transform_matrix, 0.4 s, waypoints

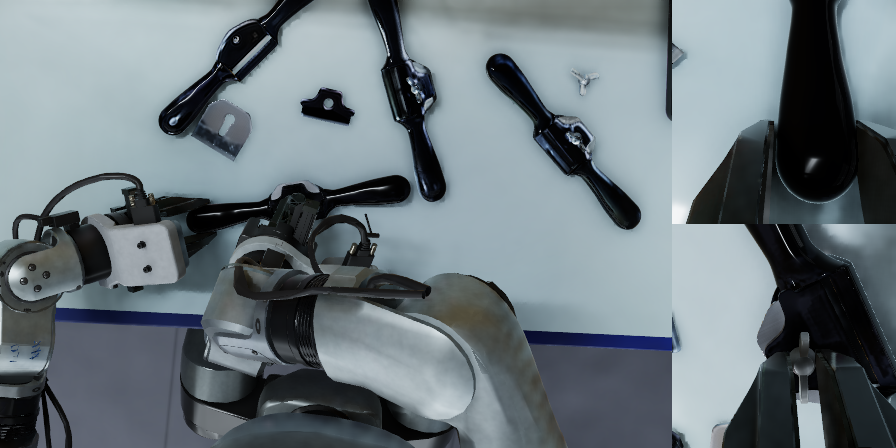R 173 59 35, 36 -12 -92, -91 17 -38, 7. L 141 142 13, 23 -71 -67, -95 -32 2, 26. Camera 313 54 704, -22 -5 -97, 18 -98 1
right matrix: -0.200 -0.911 0.360 0.173 -0.978 0.166 -0.123 0.059 0.052 -0.377 -0.925 0.035; gripper: 0.007
left matrix: 0.224 -0.947 0.229 0.141 -0.627 -0.320 -0.710 0.142 0.746 0.015 -0.666 0.013; gripper: 0.026

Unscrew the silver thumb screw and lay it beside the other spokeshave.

right matrix: 0.087 -0.896 0.435 0.172 -0.977 -0.161 -0.137 0.057 0.193 -0.413 -0.890 0.038; gripper: 0.000
left matrix: 0.224 -0.948 0.228 0.140 -0.627 -0.319 -0.711 0.142 0.746 0.017 -0.666 0.013; gripper: 0.000
